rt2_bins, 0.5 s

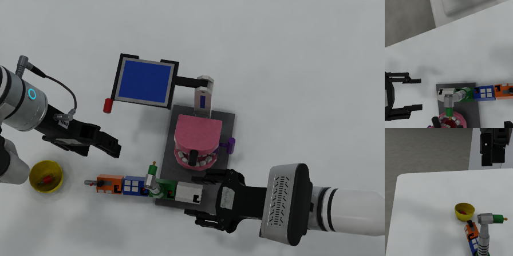R 286 11 155, 18 82 -55, 98 -18 6, 39. L 334 157 231, -5 -46 -89, 15 88 -46, 45. Camera 91 13 1029, 33 1 -94, 3 -100 0

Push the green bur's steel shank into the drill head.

0 124 120 133 128 128 128 92 129 129 129 128 128 129 70
